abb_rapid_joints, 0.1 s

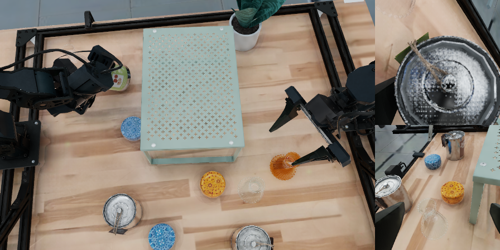R joints 22 42 22 -6 -2 11, -107 -191 174, -36 82 -44, 93 32 -15, 80. L joints 13 74 29 -13 -39 -111, 164 222 77, 70 -23 -67, 42 -63 65, 79. Camera -263 24 775, 35 -2 -94, -10 -99 -2
T_ROB_R: MoveAbsJ [22.0,41.6,21.7,-5.8,-2.5,10.5], vmax, fine, tool0;
T_ROB_R: g_MoveTo 80.4;
T_ROB_L: MoveAbsJ [12.5,73.9,29.0,-13.4,-39.0,-110.8], vmax, fine, tool0;
T_ROB_L: g_MoveTo 78.9;

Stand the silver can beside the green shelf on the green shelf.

T_ROB_R: MoveAbsJ [22.0,40.6,21.6,-5.1,-1.5,11.5], vmax, fine, tool0;
T_ROB_L: MoveAbsJ [13.2,75.0,28.4,-11.1,-38.7,-109.9], vmax, fine, tool0;
T_ROB_L: g_MoveTo 80.2;
